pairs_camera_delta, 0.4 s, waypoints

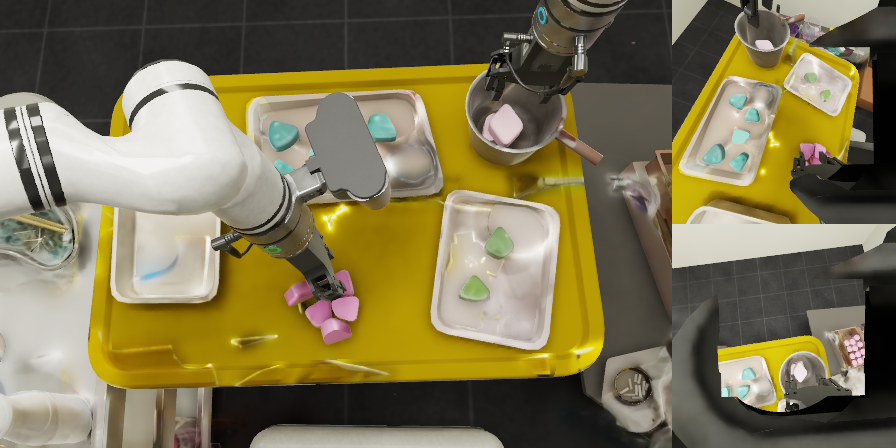R 200 -144 647, 5 17 98, 100 7 -6, 44. L -8 51 660, 27 34 90, 33 84 -42, 34. Camera 700, -6 -27 -96

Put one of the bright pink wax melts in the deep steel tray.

R: position x=+0 y=+0 z=+0 rotation rx=+0.0 ry=+0.0 rz=+0.1 grip=-1 | L: position x=-45 y=+9 z=-1 rotation rx=-7.5 ry=-3.7 rz=+6.2 grip=-1
